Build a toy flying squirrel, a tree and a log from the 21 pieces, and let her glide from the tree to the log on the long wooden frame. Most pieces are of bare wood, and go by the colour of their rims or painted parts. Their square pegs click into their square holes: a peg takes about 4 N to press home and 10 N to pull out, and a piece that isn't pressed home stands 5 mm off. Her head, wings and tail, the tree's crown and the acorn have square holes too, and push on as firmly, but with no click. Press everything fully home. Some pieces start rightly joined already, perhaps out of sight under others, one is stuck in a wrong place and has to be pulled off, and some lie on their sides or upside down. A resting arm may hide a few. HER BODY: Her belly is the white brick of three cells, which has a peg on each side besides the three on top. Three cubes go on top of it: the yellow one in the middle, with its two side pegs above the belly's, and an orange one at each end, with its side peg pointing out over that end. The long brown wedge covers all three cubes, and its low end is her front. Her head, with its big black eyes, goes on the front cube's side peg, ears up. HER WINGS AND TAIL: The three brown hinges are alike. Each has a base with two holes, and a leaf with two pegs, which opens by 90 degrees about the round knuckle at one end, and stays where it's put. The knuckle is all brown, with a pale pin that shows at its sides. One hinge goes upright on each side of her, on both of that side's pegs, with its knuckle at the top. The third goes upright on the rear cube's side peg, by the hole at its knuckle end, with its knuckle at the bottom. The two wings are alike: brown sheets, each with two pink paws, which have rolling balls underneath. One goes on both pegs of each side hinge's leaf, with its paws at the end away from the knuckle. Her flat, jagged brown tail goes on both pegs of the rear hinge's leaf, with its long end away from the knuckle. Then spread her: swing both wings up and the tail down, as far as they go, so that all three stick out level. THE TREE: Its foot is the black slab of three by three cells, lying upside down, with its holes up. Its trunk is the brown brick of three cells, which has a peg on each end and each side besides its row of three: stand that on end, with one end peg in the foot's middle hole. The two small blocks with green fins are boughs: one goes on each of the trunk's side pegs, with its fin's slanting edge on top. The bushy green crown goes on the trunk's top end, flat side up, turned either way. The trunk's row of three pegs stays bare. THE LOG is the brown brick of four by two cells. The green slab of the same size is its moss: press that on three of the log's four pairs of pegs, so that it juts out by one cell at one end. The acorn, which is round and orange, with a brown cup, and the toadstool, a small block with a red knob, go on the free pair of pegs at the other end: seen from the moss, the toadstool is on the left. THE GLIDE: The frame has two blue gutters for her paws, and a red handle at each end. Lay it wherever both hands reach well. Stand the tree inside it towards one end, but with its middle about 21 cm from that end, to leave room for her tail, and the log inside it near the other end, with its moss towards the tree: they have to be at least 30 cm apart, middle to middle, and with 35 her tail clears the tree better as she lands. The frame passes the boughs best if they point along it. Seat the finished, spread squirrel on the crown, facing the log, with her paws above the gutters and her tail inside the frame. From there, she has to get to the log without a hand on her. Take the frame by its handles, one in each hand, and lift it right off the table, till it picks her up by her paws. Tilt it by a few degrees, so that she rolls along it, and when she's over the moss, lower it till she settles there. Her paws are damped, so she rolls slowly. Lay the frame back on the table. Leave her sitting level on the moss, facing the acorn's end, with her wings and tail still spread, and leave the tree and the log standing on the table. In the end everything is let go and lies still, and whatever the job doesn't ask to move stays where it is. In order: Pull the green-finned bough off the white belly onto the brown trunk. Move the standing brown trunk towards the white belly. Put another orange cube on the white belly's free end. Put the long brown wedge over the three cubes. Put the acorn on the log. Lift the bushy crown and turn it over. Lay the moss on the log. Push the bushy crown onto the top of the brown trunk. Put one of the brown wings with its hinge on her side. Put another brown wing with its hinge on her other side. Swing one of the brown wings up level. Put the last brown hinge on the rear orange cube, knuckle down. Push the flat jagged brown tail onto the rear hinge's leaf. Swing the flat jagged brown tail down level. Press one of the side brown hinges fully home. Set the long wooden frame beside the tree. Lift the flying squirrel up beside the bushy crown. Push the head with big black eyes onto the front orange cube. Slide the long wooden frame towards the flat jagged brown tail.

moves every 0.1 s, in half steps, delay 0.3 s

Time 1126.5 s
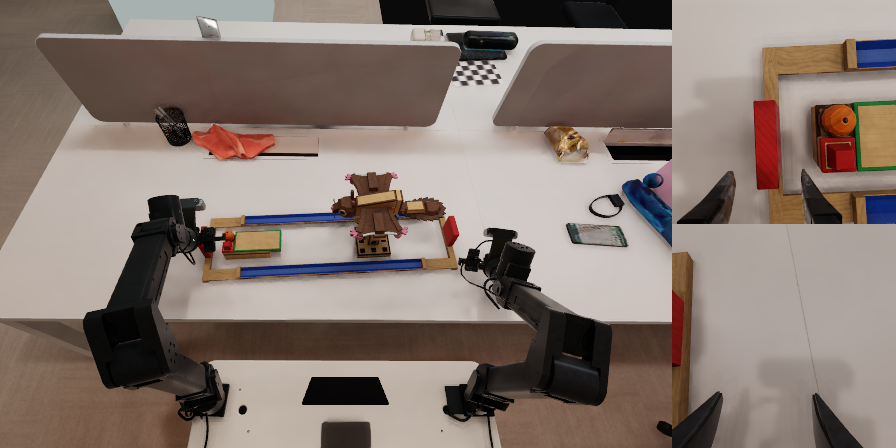C558 R604719363510563577599501486053 L413706363498588547600499506043

R456454502544488498500
R456452500539486497500
R469462502528490497500
R474476505522490497500
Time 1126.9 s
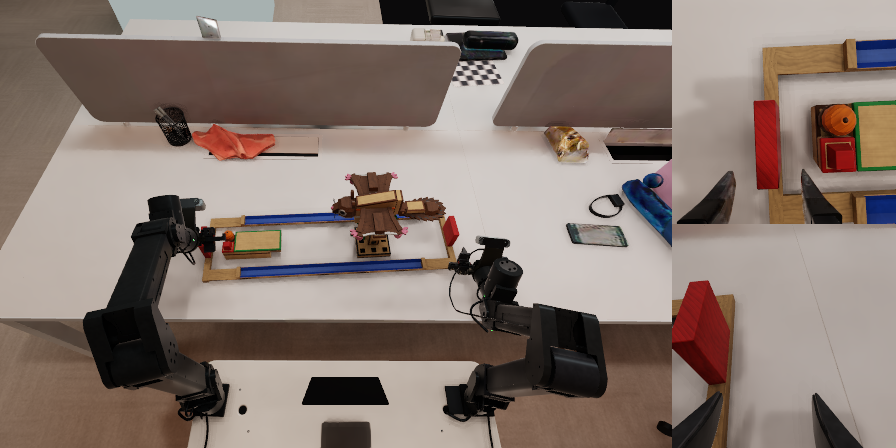C558 R595714364505537593600503493053 L413706363498588547600499506043

R474486505518490496500
R473488503516490497500
R482488502514494497500
R492498503509498497500
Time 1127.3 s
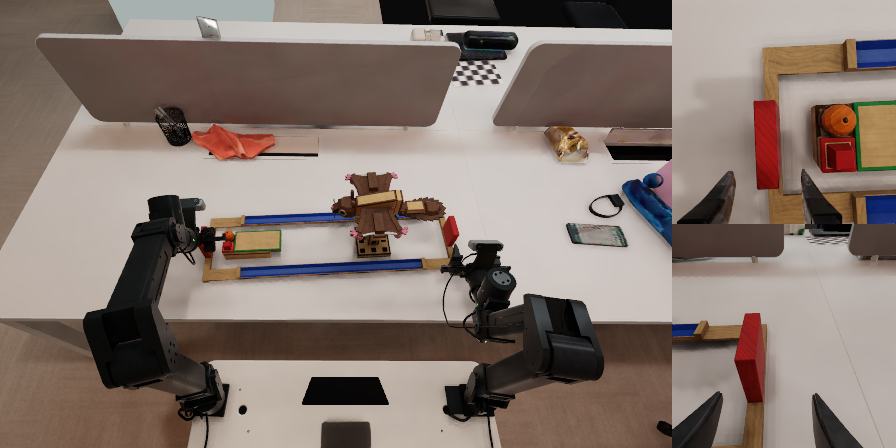C558 R588710364497524597600502502053 L413706363498588547600499506043

R499506504506500498500
R501510504
R499510504
R500508506
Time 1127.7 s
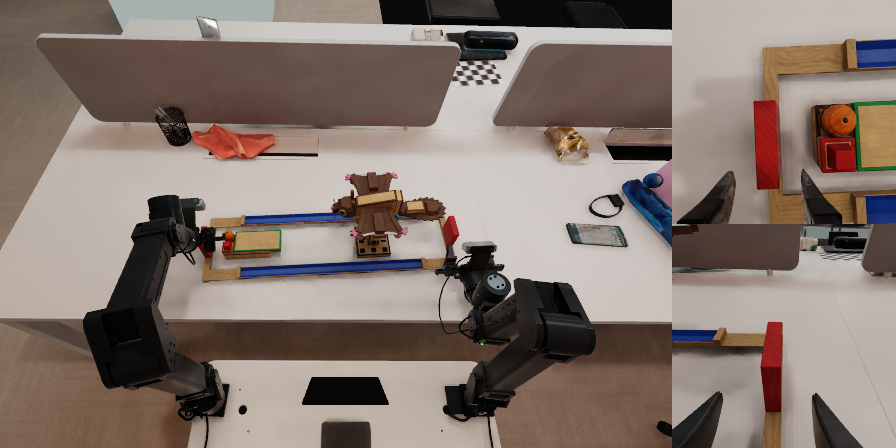C558 R585710365494518598600501506053 L413706363498588547600499506043

R503504503504502499500
R506500500
R506498500
R506500498
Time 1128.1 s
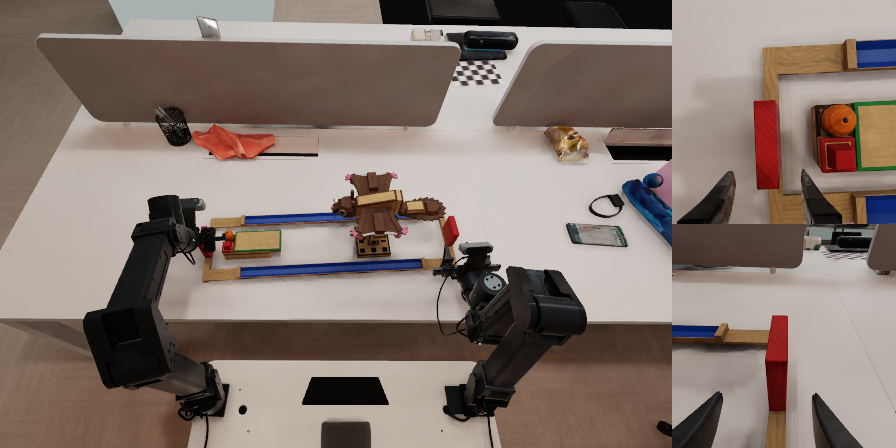C558 R584712366492518598600501508053 L413706363498588547600499506043

R506500498
R506500498
R506500498
R504500499
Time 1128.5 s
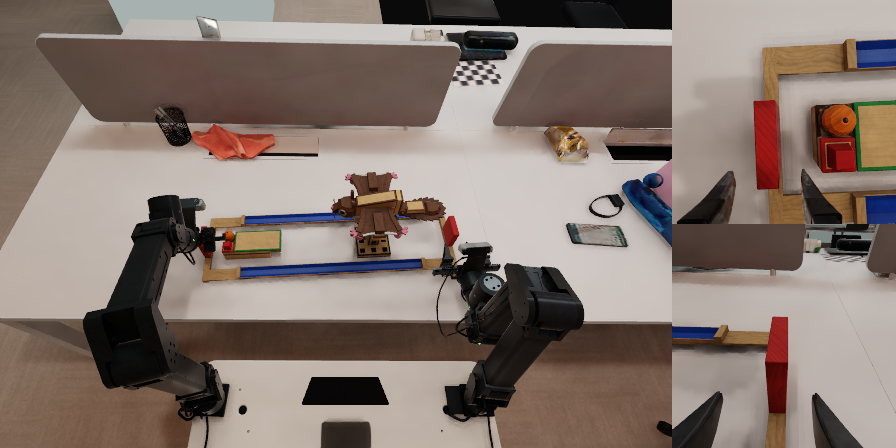C558 R584712366492517598600501508053 L413706363498588547600499506043

hold
hold
hold
hold
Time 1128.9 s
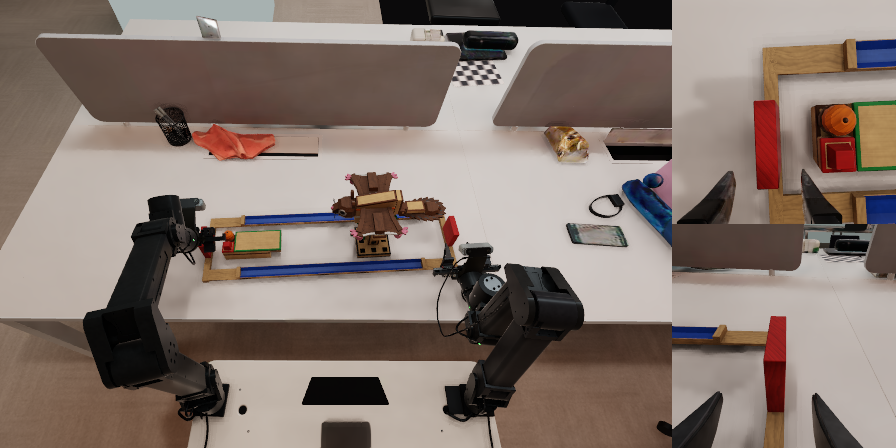C558 R585712366493517598600501507053 L413706363498588547600499506043

R502504512 L502514506
R502506525 L503526514
R500506532 L501532516
R499506528 L501528515
R499508522 L502522512
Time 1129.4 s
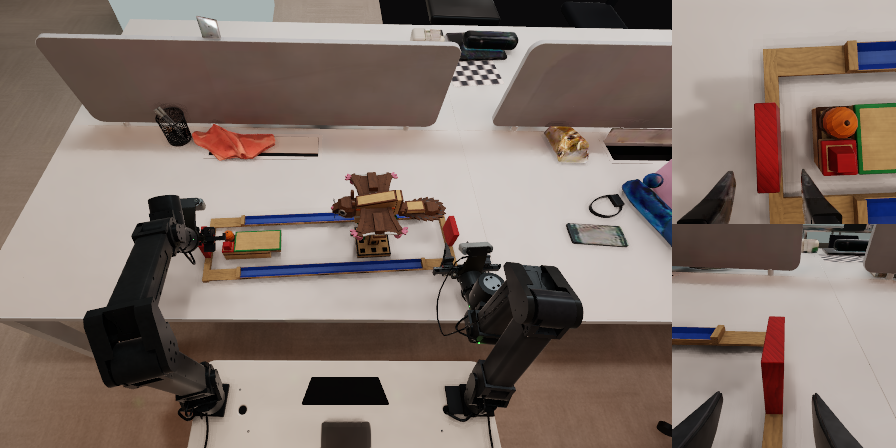C558 R585712368493516598600500507053 L412708364498588547600499506043

R497508516 L501516510
R496508514 L503516508
R497508516 L502516506
R497506516 L502516506
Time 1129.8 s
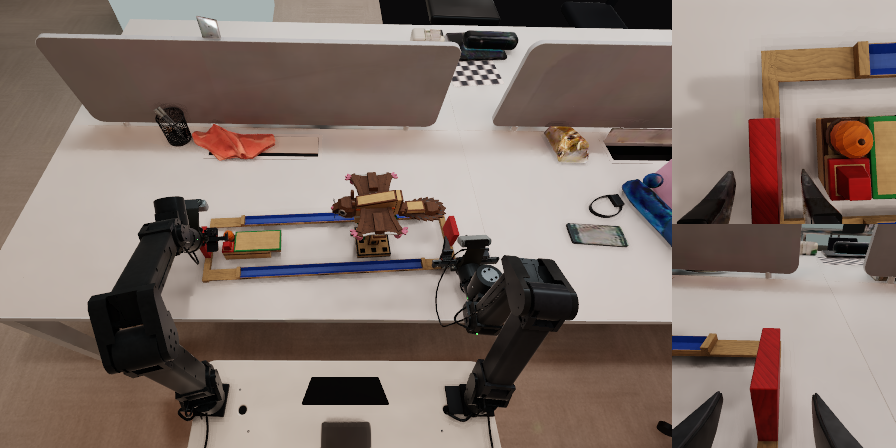C558 R585713373494516599600500506053 L412712366498588547600499506043

R498506511 L501512504
R496506508 L503510501
R498506507 L503510501
R498504505 L503508501
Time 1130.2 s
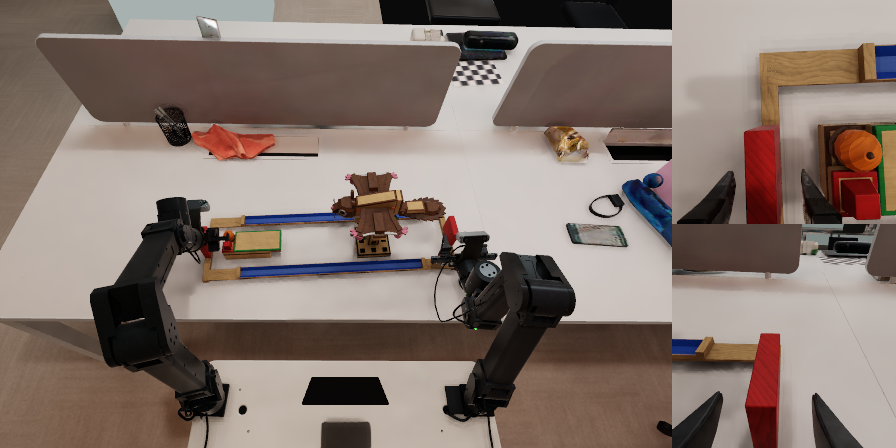C558 R585713376494516599600500506053 L412714368498588547600499506043

R498504501 L502506499
R498506501 L502502499
R498504501 L501502497
L503502497
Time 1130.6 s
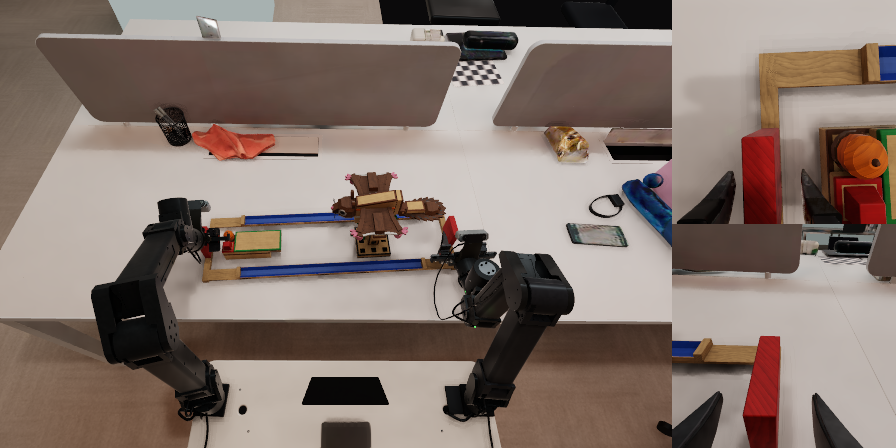C558 R585713377494516599600500506053 L412715368498588547600499506043

L503502497
hold
hold
hold
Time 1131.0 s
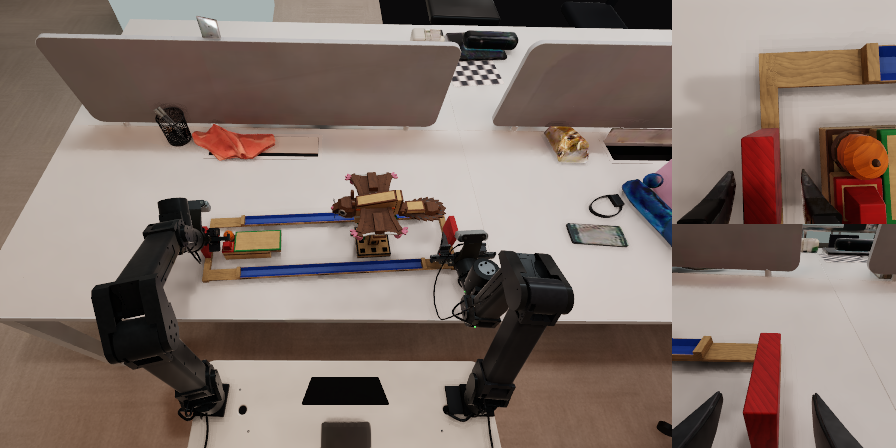C558 R585714377494517598600500506053 L412715368498588547600499506043

R500500500500500500460 L500500500501502502460
R500500500500500500460 L500500500501502502460
R500498500500500500461 L500498500501500502471
R500500500500500500480 L501498502502500499485
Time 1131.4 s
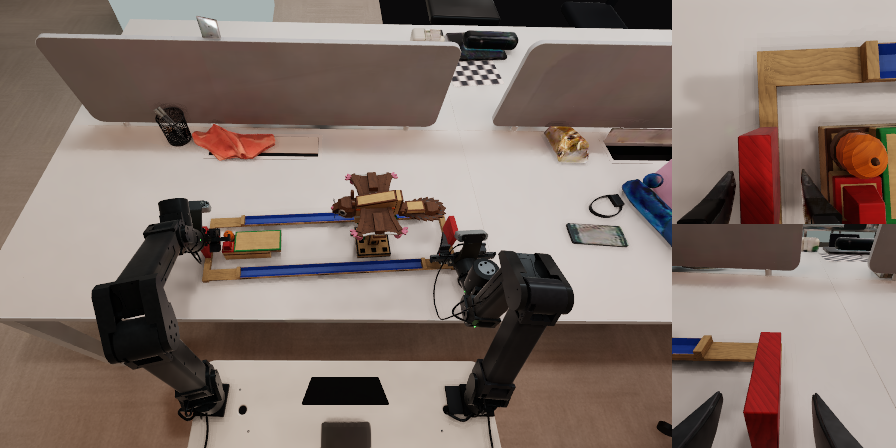C558 R585714377494517598600500506046 L413716368498588547600499506036

R500500500500500500485 L501498502502500499485
R500500500503500501485 L501498502500502500485
R500498500503500501485
hold
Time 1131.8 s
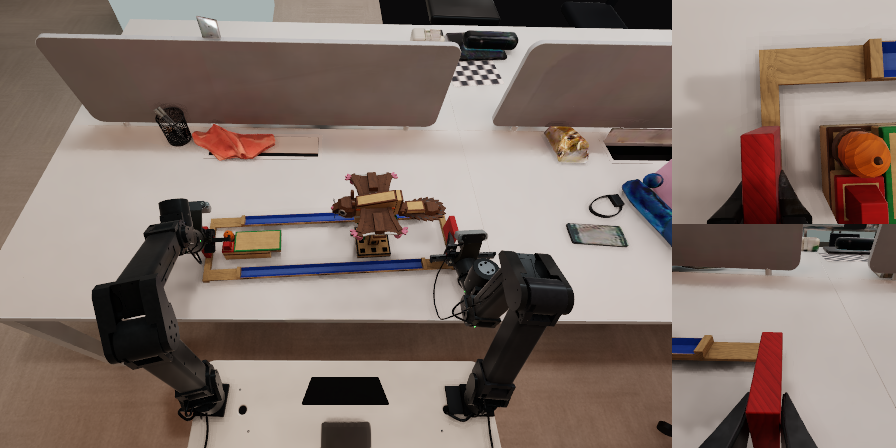C558 R585714377494517598600500506016 L412716368497588547600500506016

hold
hold
hold
hold
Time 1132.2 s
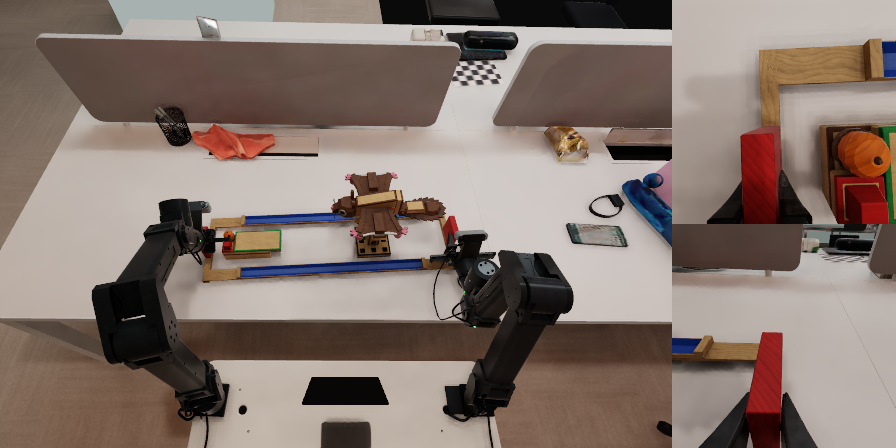C558 R585714377494517598600500506016 L412716368497588547600500506016

hold
hold
R500492500 L500494500
R500484500 L500486500
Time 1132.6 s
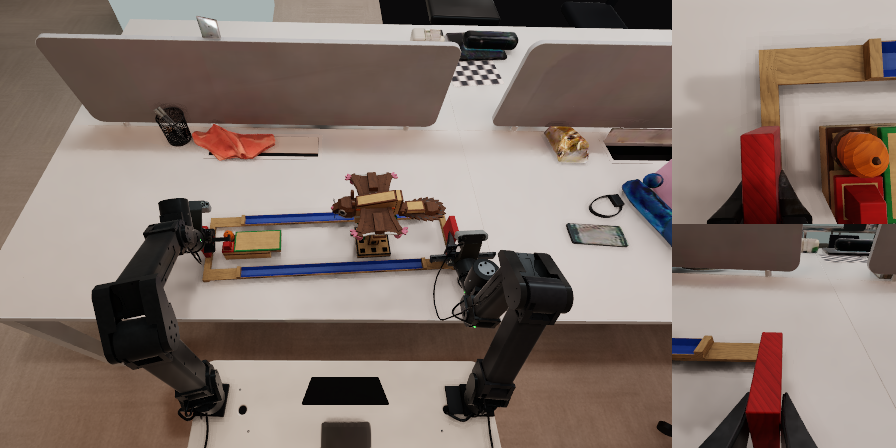C558 R585714377494516598600500506016 L412715368497588547600500506016

R500466500 L501468497
R501450502 L501452497
R501434502 L501436497
R501426502 L501428496
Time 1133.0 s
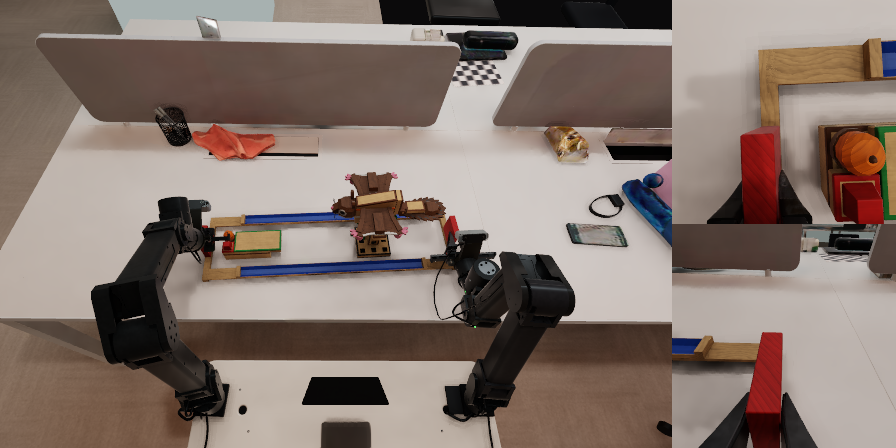C558 R585712376494517598600500506016 L413713368498589546600500505016

R498420501 L500422494
R498420501 L499420492
R498422501 L501422491
R498424501 L501424491
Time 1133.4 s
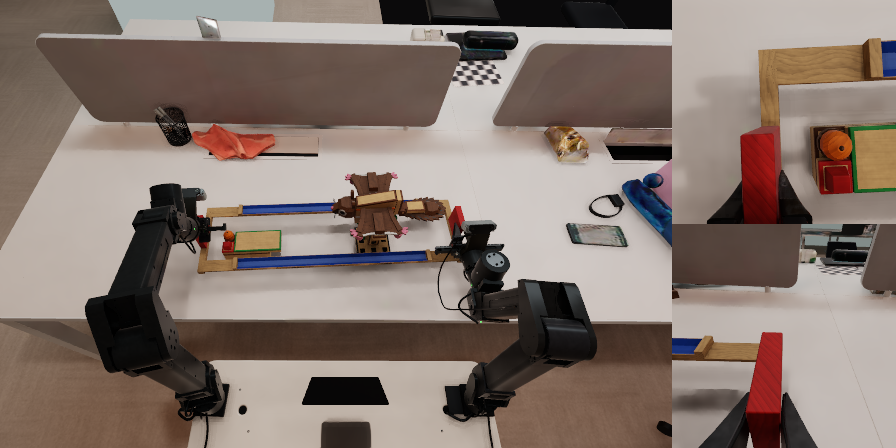C558 R585698376494516599600500506016 L413699369498588547600500505016

R498432501 L501432489
R500438500 L499440492
R499452498 L500456494
R499460498 L501466496
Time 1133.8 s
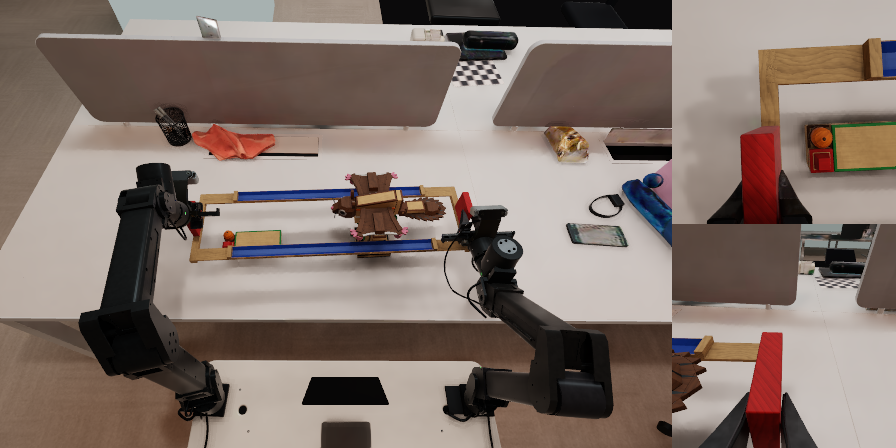C558 R585685376494516599600501506016 L413686369498588547600500505016

R500466500 L501474497
R500468500 L502474499
R500466500 L502474499
R500464500 L502472499
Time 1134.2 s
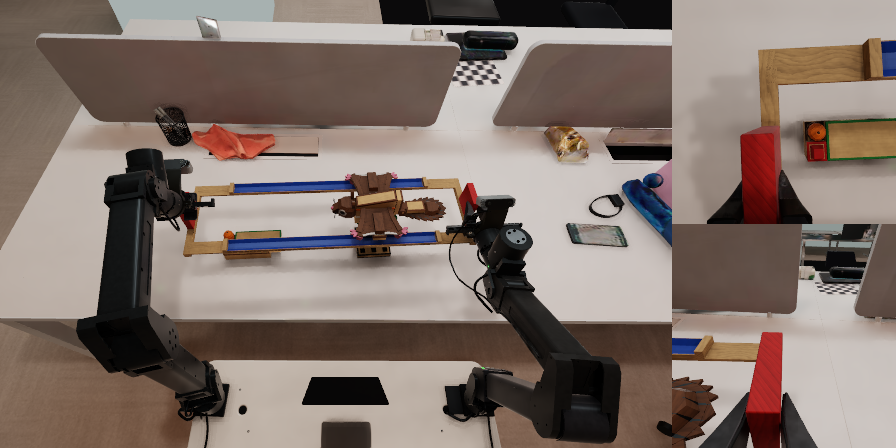C558 R585676376494517598600501506016 L413676368497589546600500505016

R500454500503500497490 L501474504505500496490
R499442503506502494490 L503476509509500495490
R499438503508502491490 L502490512508502491490
R499440503509502490490 L502502512507502489490
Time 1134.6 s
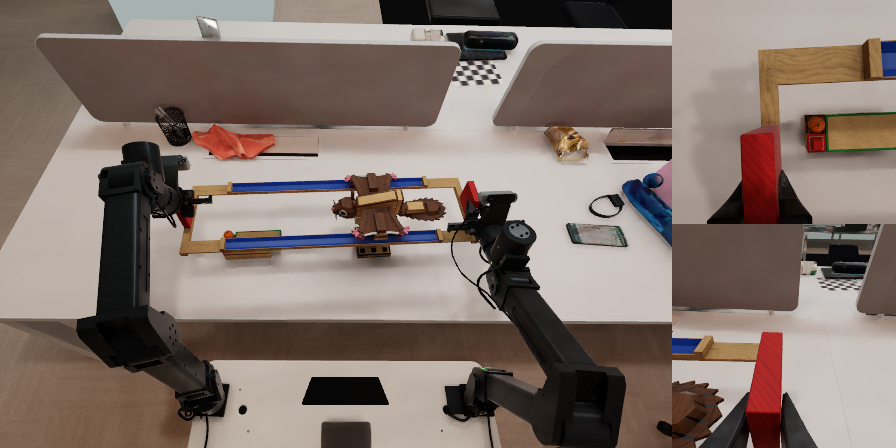C558 R585673376493520598600501507016 L412673366497590543600501506016

R498446501509502489490 L504514511507502489490
R498452501509502489490 L504518511509502489490
R500454500509502490490 L506512511509502490490
R501458502511500494490 L506498513511500494490
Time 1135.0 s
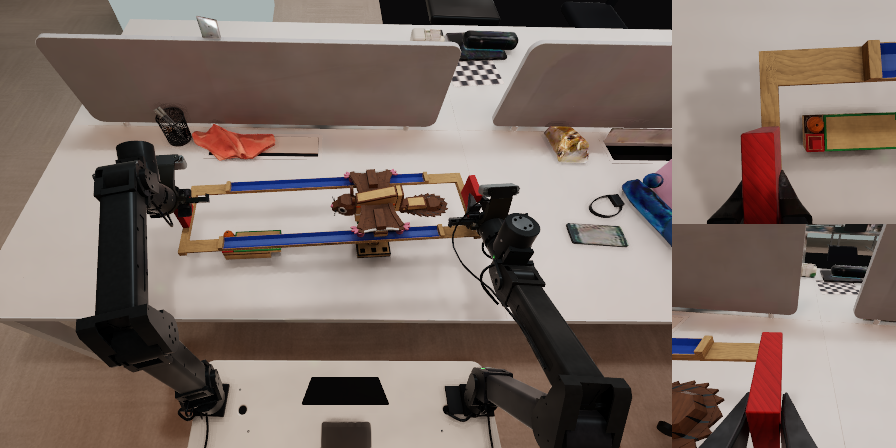C558 R584669376494521597600498507016 L411674366499590544600498506016

R503458501513500495490 L506494513511500494490
R501458502513500494490 L505496513511500494490
R501458502511500494490 L505494513511502494490
R499458503511500496490 L504488511509502495490
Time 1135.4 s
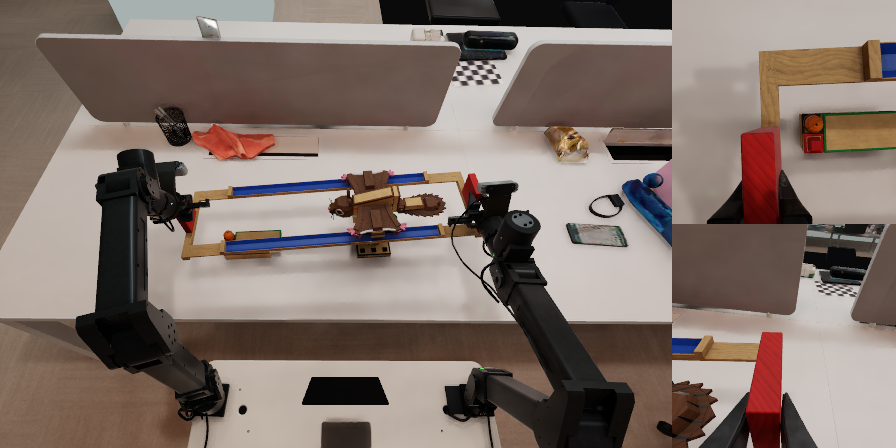C558 R584667376495522597600494507016 L411679366503590543600494506016

R499462503511500496490 L504484511509500497490
R499464503511500496490 L504486511509500497490
R499462503512500498490 L504486511509500497490
R499464503512500498490 L503484509509500497490
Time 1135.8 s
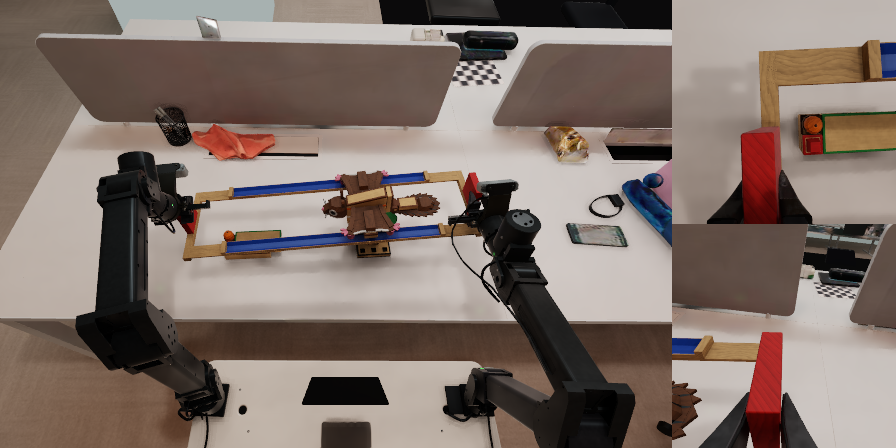C558 R583666376495522597600493507016 L411680366504590543600493506016

R498470501510500499490 L503488508508502497490
R498480501506500498490 L501494504
R498488501
R498494501
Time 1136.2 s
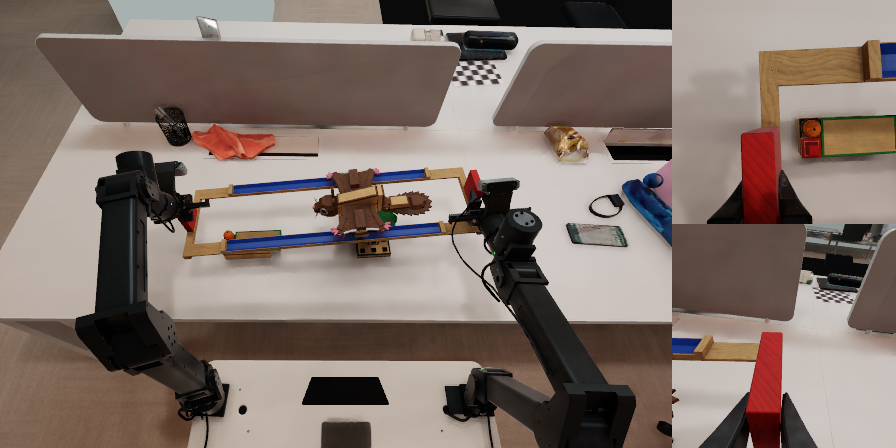C558 R583663376495519598600492506016 L411678367504588547600492506016

hold
hold
L499500496
R498498501
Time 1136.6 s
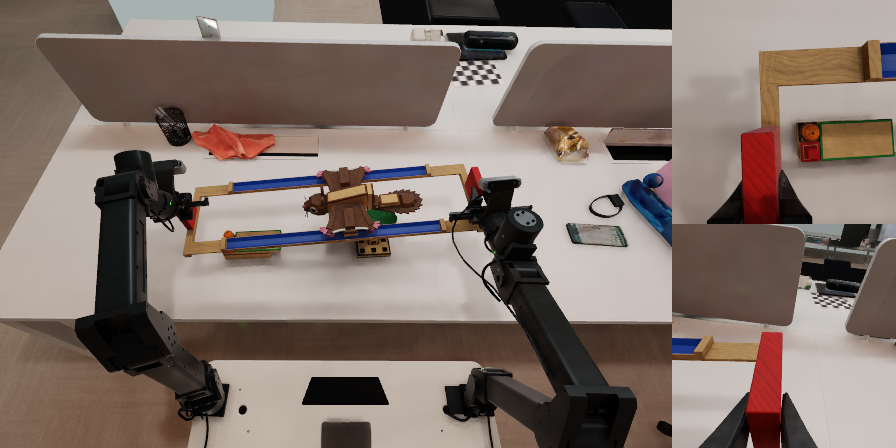C558 R583662376495518598599492506016 L411678368505588547599491506016

hold
R498500501
L499502496
L499502496
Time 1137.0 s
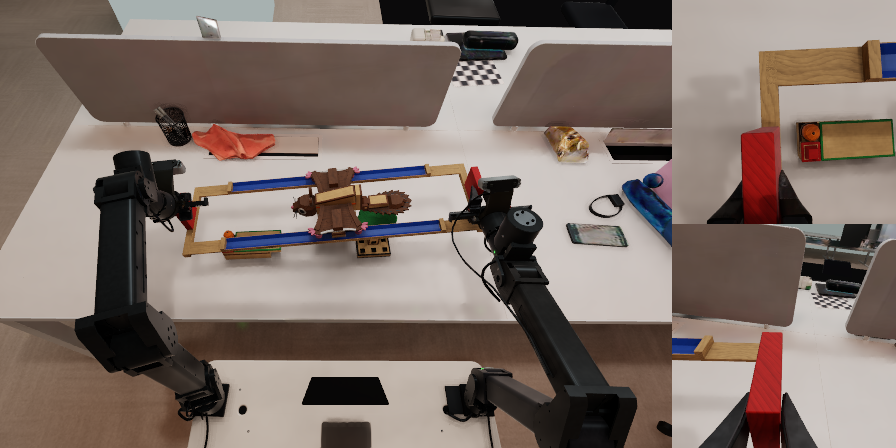C558 R583662376495517598599492506016 L411678368505588548599491506016

hold
R498500501
hold
L499502498500498500490
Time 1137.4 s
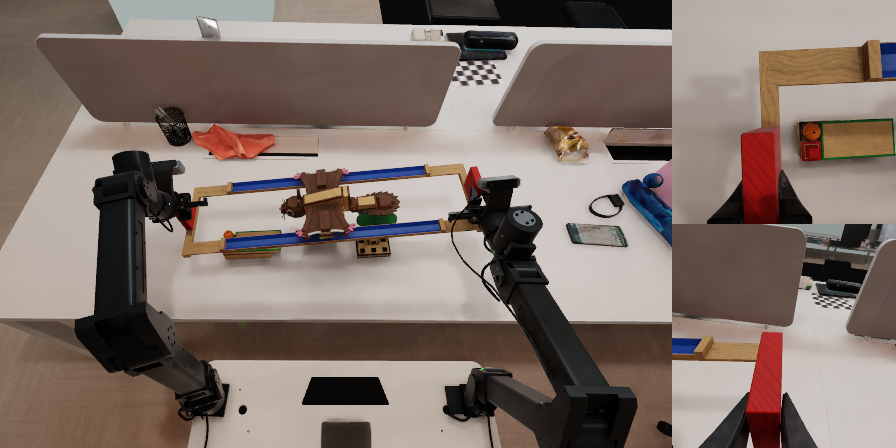C558 R583662376495518598599492506016 L411678368505588547599491506016

hold
R498500501
L498500501
hold
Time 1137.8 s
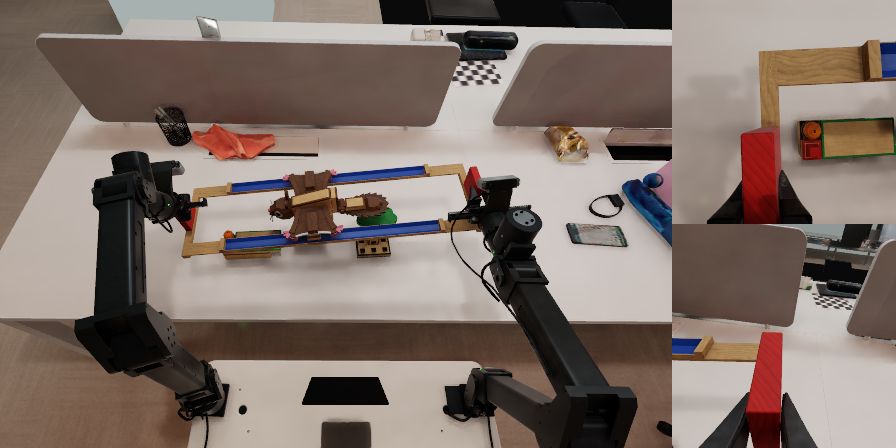C558 R582662376495518598599492507016 L411678367505588547599491506016

hold
L498498501
L497500499
R498500501 L496500499
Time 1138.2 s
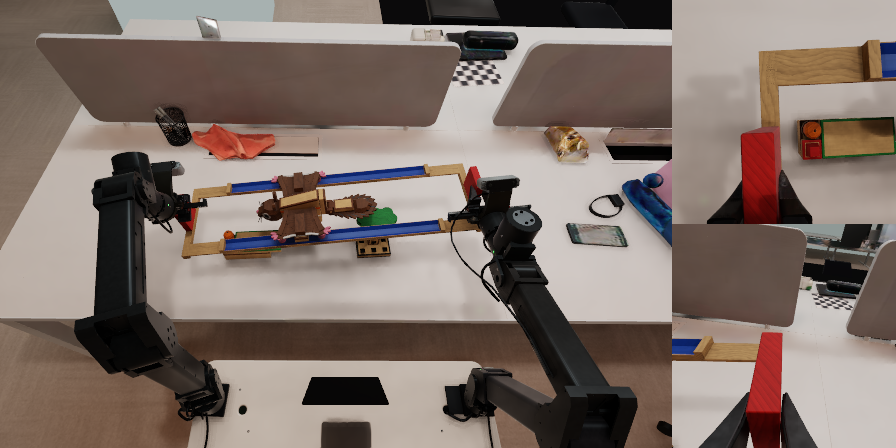C558 R582662376495517598599491506016 L411678367505588547599491506016

hold
R498500501
hold
hold
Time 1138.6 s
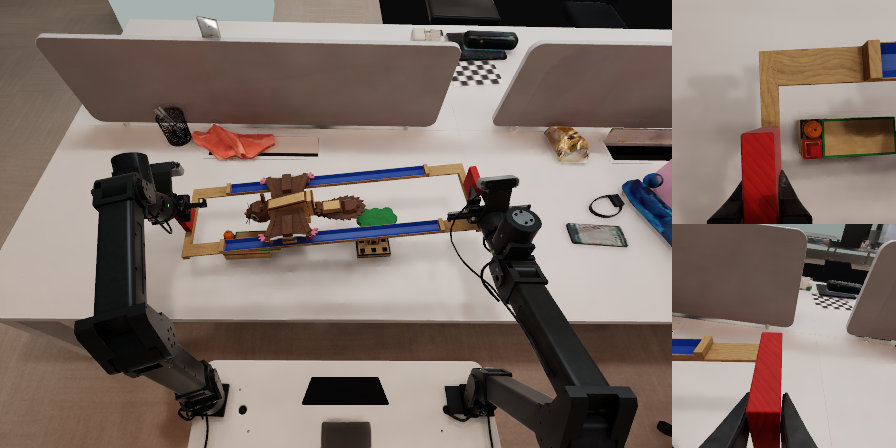C558 R582662377495517598599491506016 L410678367505588547599491506016

L497500499
hold
hold
hold
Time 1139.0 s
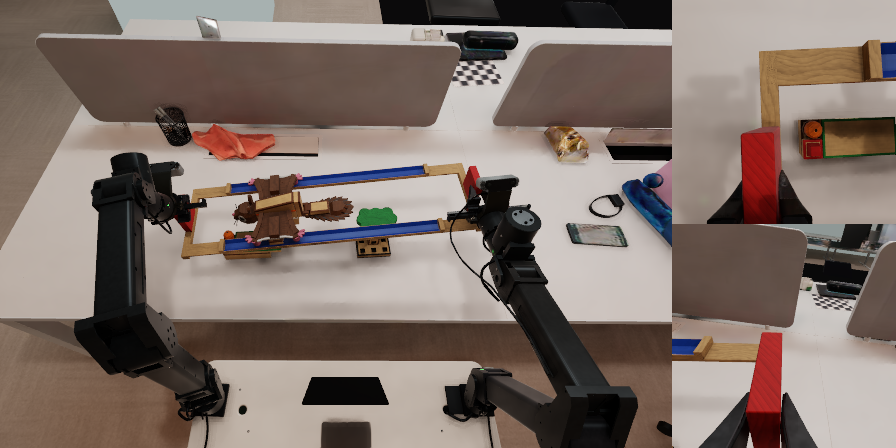C558 R582661377495517598599491506016 L410678367505588547599491506016

hold
hold
hold
hold
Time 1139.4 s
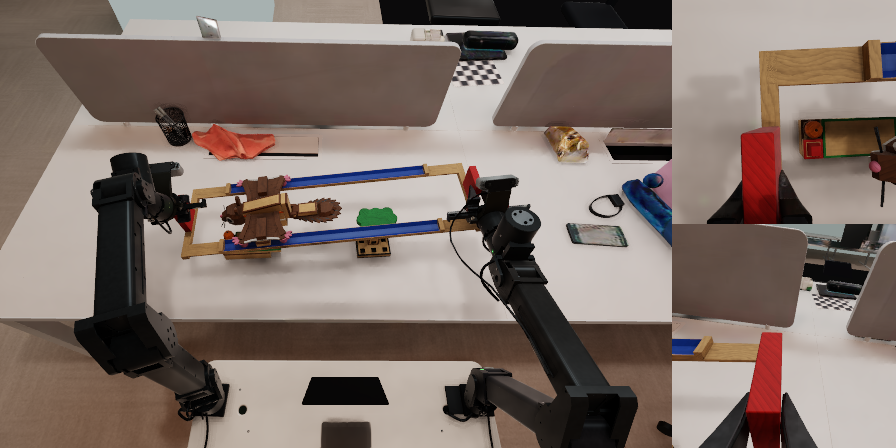C558 R582661377495517598599491506016 L410678367505588547599491507016

hold
hold
hold
hold
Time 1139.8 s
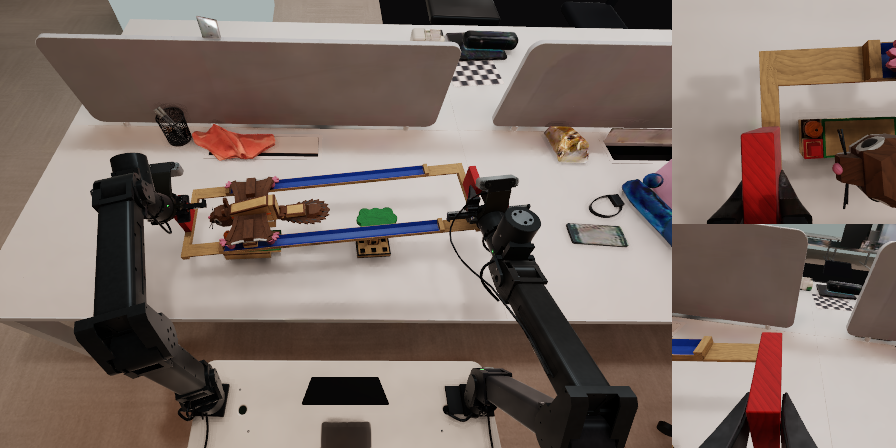C558 R582661377495517598599491506016 L410678367505588547599491507016

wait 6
R498514501501498502490 L498508501
R498526501 L496516501
R500548500499498504490 L498530501499500503490
R500562500 L500538500498500505490
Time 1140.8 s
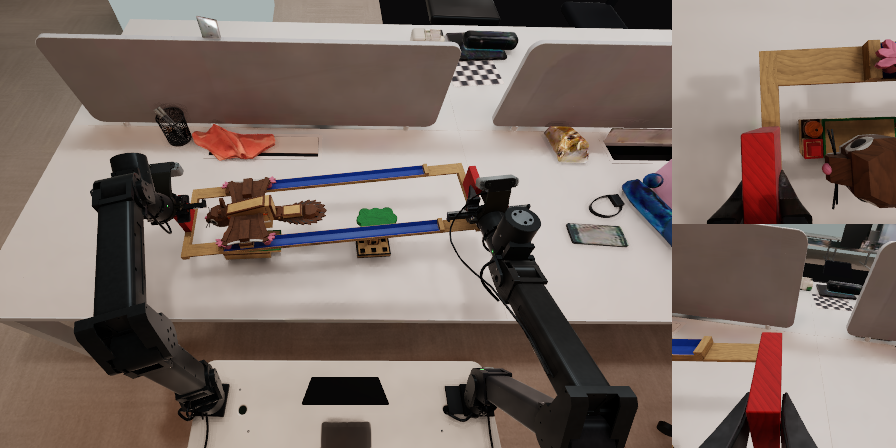C558 R582662377495517598599491506016 L410678367505588547599491507016

R500570500499498504490 L501544502
R502572499502498506490 L501544504499500504490
R502568499 L501542504501500504490
R500562500502498506490 L503540501501500504490
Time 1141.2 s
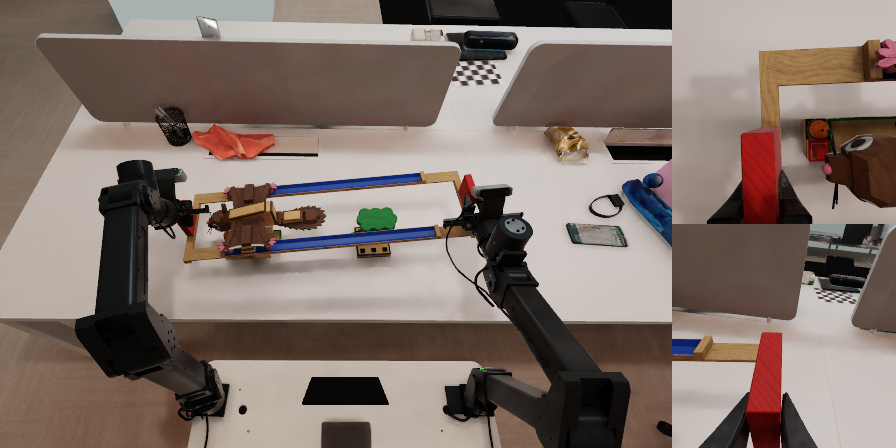C558 R582671377495518598600493507016 L410685366503588546600493507016

R500550500 L503532503501500504490
R502546499 L503524503
R502536499501500504490 L501518504501500504490
R501530497 L503516501
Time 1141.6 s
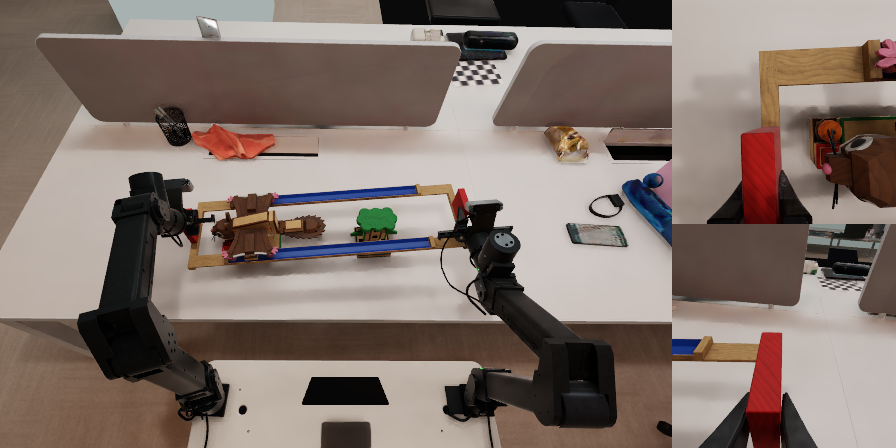C558 R582686377494518598600497507016 L410694366500589546600496507016

R501528497 L503514501
R501530497501500502490 L503516501
R494534496 L496520501499500503490
R488538496499500503490 L489524499
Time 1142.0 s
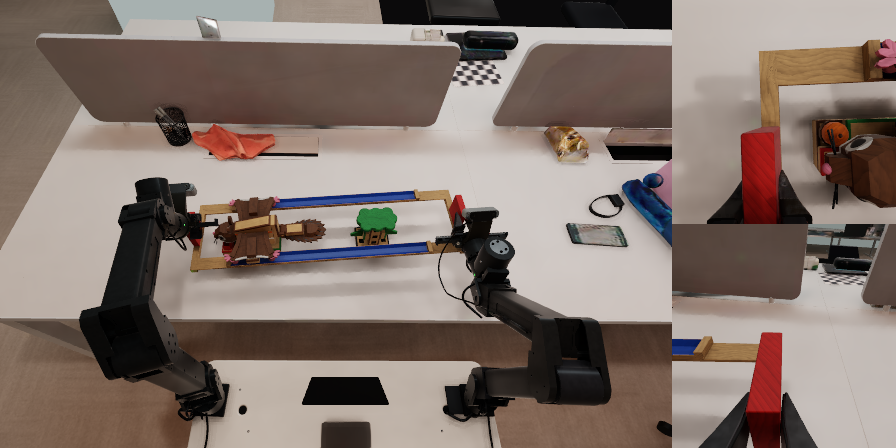C558 R583691377494517598600498507016 L410697367499588547600498507016

R477548495 L476534498499500503490
R468560492497498503490 L468548494
R471564491 L473556495
R478556491 L480554496
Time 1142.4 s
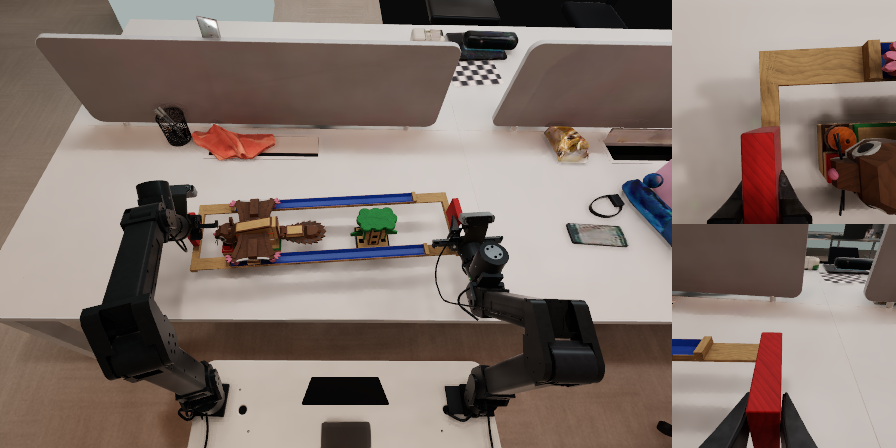C558 R581696378493515599600500507016 L408699367497587549600499507016

R486540490 L486542496
R493536492 L494538496
R496536493 L498536494
R495536491 L498538494494500500490
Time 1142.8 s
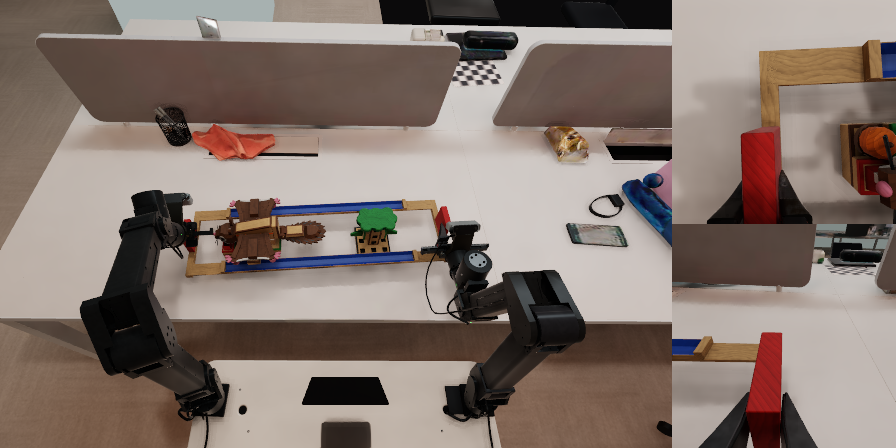C558 R576705377493515599600500507016 L404706367497587549600500507016

R497532491494500500490 L499534492494500500490
R497528491 L499530492494500500490
R499528490 L499530492494500500490
R499528490 L499530492493500498490
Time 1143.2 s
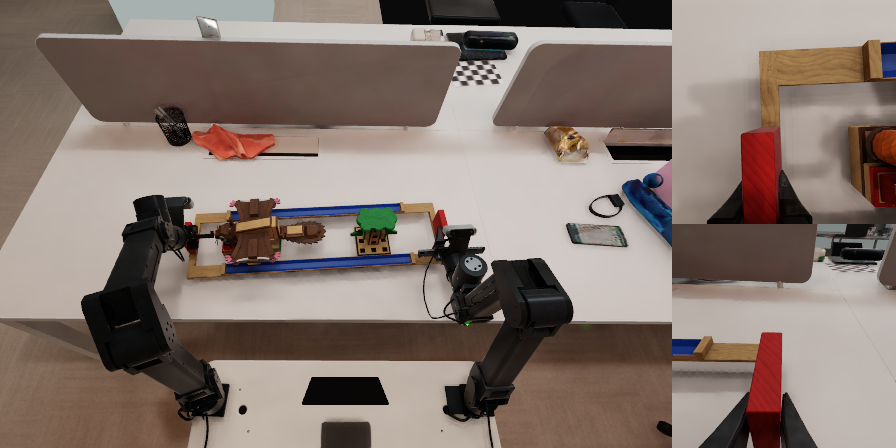C558 R576709378493514599600500507016 L403711367497587549600500507016

R499528492 L499530492493500498490
R499526492 L501528491494500500490
R499522492 L501524491493500498490
R499516492 L501518491493500498490
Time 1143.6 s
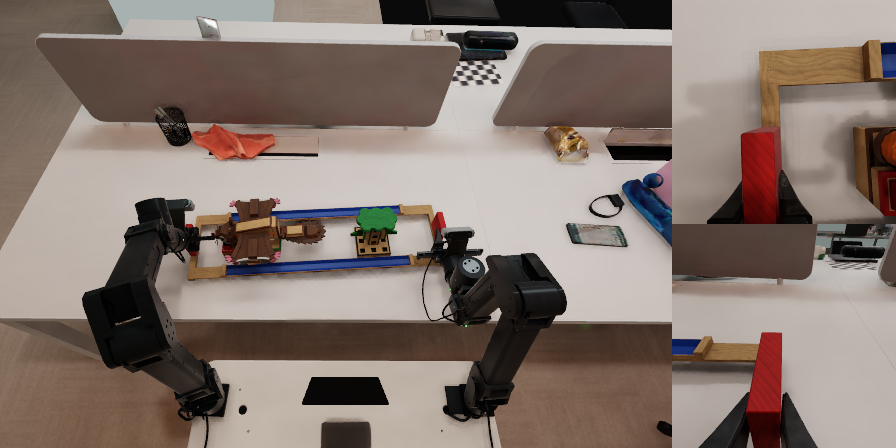C558 R576712378494514599600501506016 L403713368497587549600500507016

R499514492 L501518491493500498490
R499514492 L502516489493500498490
R499514492 L501516491493500498490
R499512492 L501514491494498500490
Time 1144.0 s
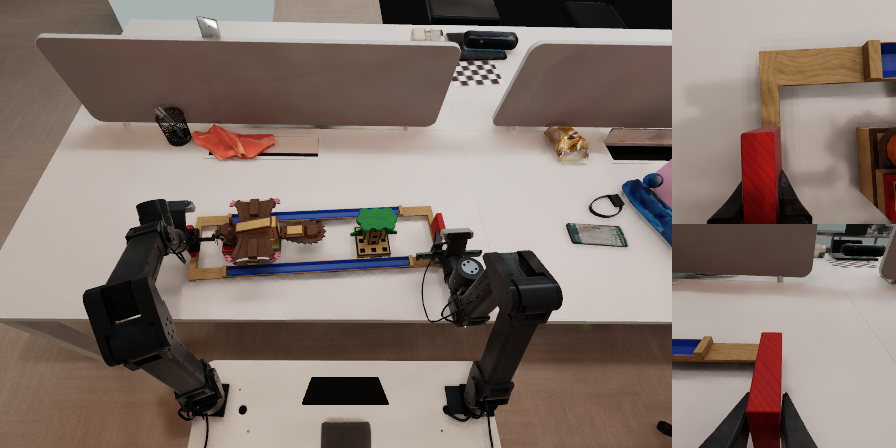C558 R576713378494515599600501506016 L403714368497587549600500507016

R500510494 L501510491
R499506498 L500506494
L501504496
L499502496
